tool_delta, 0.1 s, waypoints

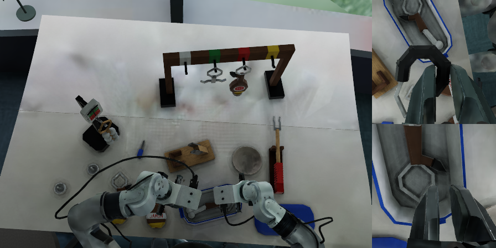R 141 1067 189, -36 92 14, -11 -19 98, 14. L -7 948 143, 40 91 -12, -29 0 -96, 14. Camera 1132, 1 93 37, 100 -1 0

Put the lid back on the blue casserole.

R484509474498511514533 L501501500500500499486
